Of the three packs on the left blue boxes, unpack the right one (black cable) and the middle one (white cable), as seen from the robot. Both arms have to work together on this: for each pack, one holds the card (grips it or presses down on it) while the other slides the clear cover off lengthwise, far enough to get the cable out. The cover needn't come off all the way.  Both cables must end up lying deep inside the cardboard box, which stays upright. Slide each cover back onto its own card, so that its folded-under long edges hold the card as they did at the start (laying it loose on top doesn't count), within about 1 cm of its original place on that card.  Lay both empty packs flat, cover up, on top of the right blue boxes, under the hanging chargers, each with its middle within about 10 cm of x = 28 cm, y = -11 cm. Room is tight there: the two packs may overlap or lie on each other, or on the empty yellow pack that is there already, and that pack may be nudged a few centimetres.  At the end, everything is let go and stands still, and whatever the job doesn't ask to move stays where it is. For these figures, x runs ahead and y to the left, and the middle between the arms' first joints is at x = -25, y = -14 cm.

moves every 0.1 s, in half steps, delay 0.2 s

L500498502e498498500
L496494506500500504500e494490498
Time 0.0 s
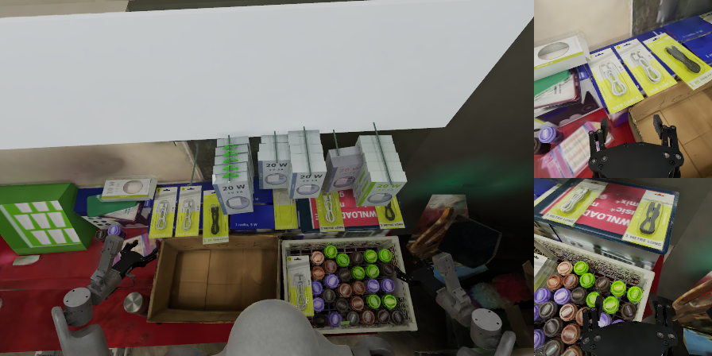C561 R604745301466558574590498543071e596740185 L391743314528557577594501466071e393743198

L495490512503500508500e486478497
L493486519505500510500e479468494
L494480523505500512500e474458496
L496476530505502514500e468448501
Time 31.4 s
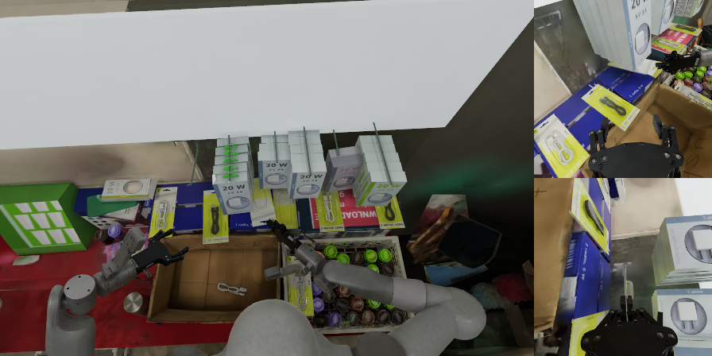C561 R492738334430513570497401516001e616720266 L429710309561547563572500430069e380722202

R496520494
R500504500
R500504500
R500504500
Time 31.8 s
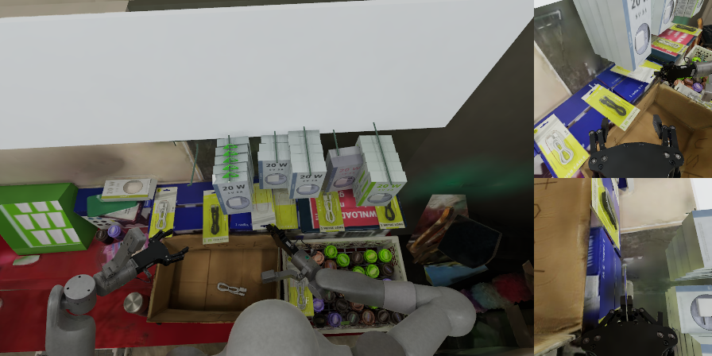C561 R492748334434514574498401517001e613726267 L429710309561547563572500430069e380722202

R500504500
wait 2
R500502500500500500540
R500500500500500500540
R500500500498500500540
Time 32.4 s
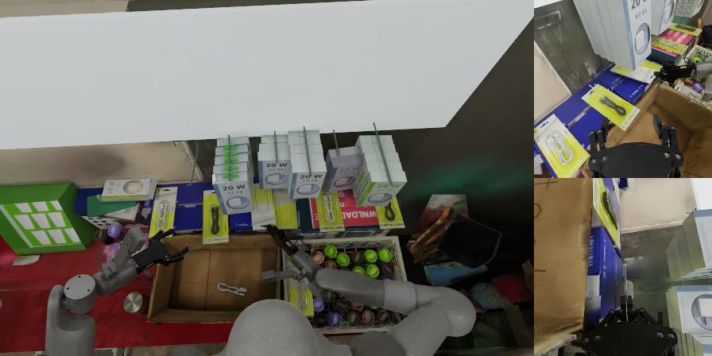C561 R492749334434514574498401517005e613726267 L429710309561547563572500430069e380722202

R500500500498500500532
R500498500500500500520
R500498500500500500510
hold
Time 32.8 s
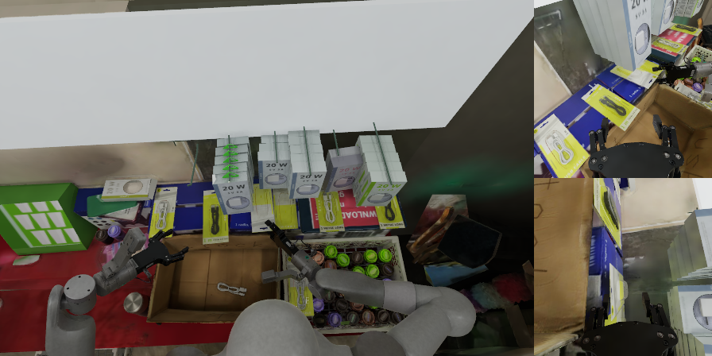C561 R492749334434514574498402518054e613726267 L429710309561547563572500430069e380722202

hold
hold
hold
R500502496488492497500
R499504492476484496500
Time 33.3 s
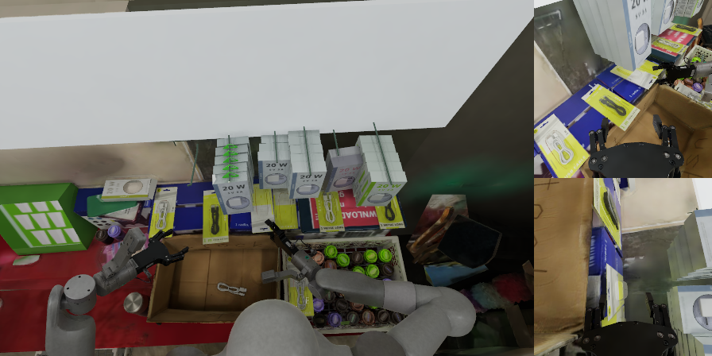C561 R492749334434514574498402518060e613726266 L429710309561547563572500430069e380722202

R507494487482482497500
R511492481490482497500
R512498477492482497500
R509498487496488498500
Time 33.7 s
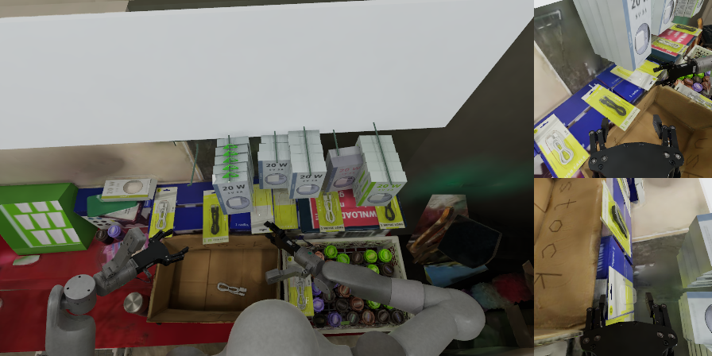C561 R492750330427525563493405531060e616721264 L429710309561547563572500430069e380722202

R514460475498480498500
R520420454500468500500
R520434476506480500500
R514478501
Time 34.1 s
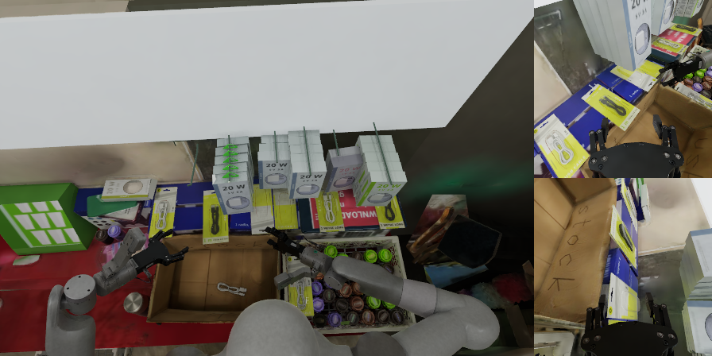C561 R493745323418529549487407534060e620716260 L429710309561547563572500430069e380722202

hold
hold
hold
hold
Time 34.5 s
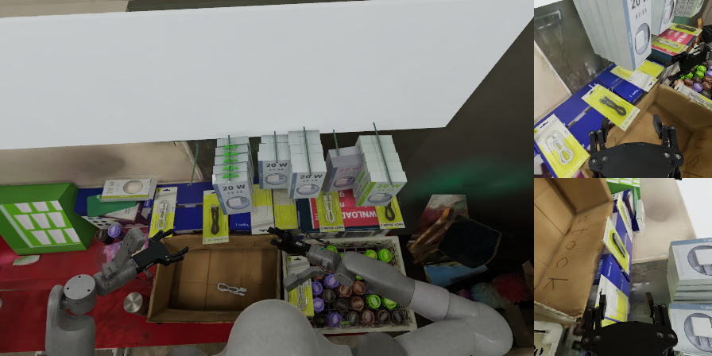C561 R495740322415528545485406531060e623711256 L429710309561547563572500430069e380722202

R498500500e500500502
R494496496502494502500e500500502
R489494487506486504500e498502502
R488492481508480505500e498502502
R488494475508474505500e498502502
R489498469508470505500e498504504
R493502460508468505500e498504504
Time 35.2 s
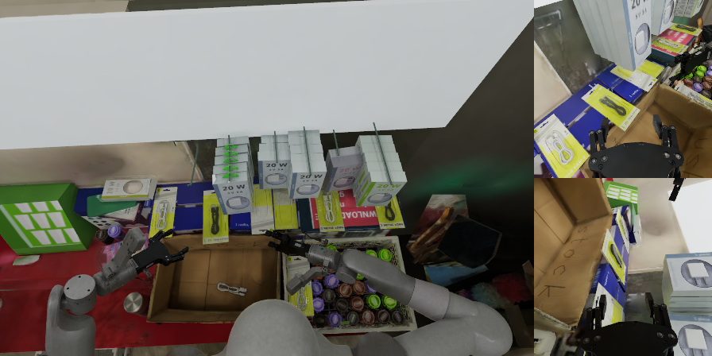C561 R492737318410523536485404524060e623711256 L429710309561547563572500430069e380722202

R498506454508464503500e498504504
R506510447506462502500e498504504
R514512449504464502500e498504504
R520514448504466502500e498504502
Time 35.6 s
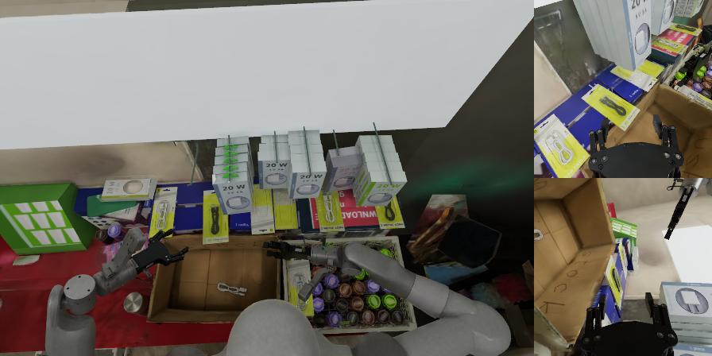C561 R491737310403519516483402514060e622712257 L429710309561547563572500430069e380722202

R522518450502468500500e498504504
R525518456498472500500e498502504
R523516464498476500500e498502504
R520512474498482498500e498502502
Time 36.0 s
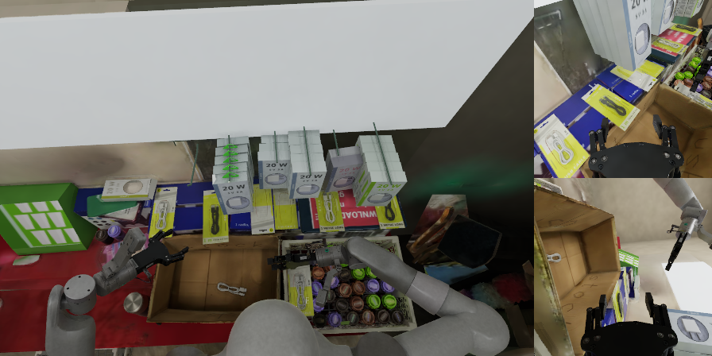C561 R495740298402518491481402506060e622712257 L429710309561547563572500430069e380722202

R513506485498490498500e500502500
R504502496e500500500
hold
hold
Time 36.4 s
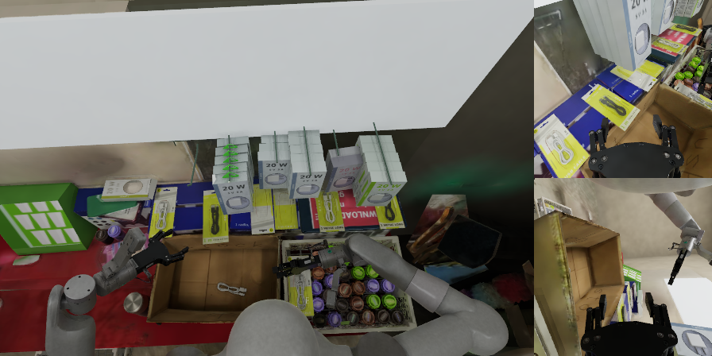C561 R499742292405519477479402504060e622712258 L429710309561547563572500430069e380722202

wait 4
L500500502e500498500
L501504510500498502500e496492502
L502506524500496504500e493482507
L507510534500496506500e489472511
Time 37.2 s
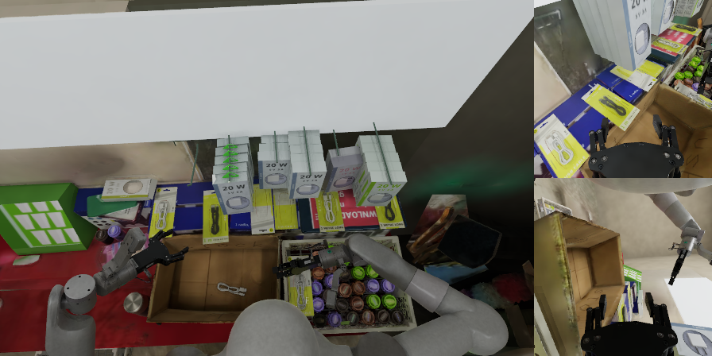C561 R499742292405519477479402505060e622712258 L429710309561547564572500431069e379721203

L511516541500496506500e487464515
L514524549500496506500e486458519
L517530555498494506500e484454527
L521534560498492506500e485452535
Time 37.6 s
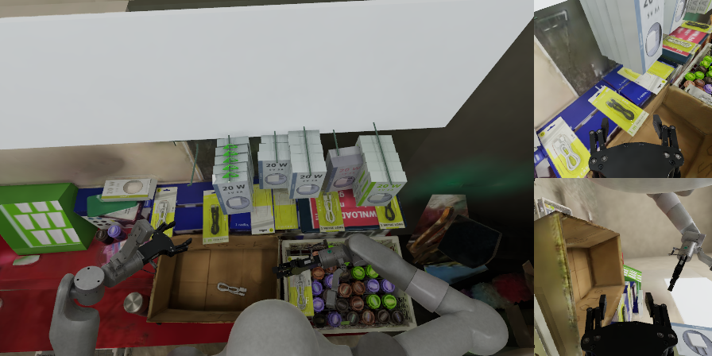C561 R499742292405519477479402505060e622712258 L430711316557548566574504433069e378716204

L525538562498490504500e485452541
L529546562496488502500e488454547
L529552560494488502500e490458553
L531558556494486500500e493464557
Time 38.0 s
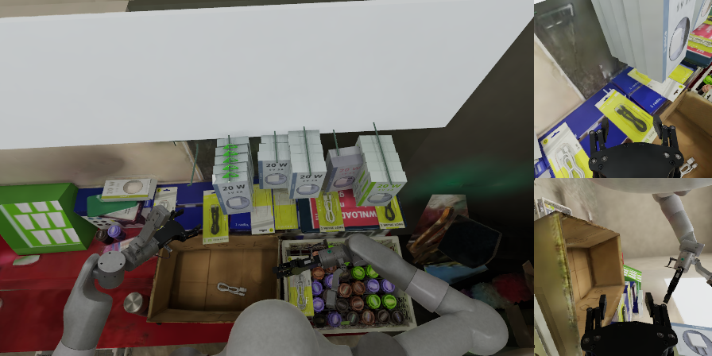C561 R499742292405519477479402505060e622712258 L434717330550550571579507439069e374706212

L528564550492484499500e497470558
L527572542490484499500e499476560
L525574536488484501500e503480560
L522576526486484501500e505486558
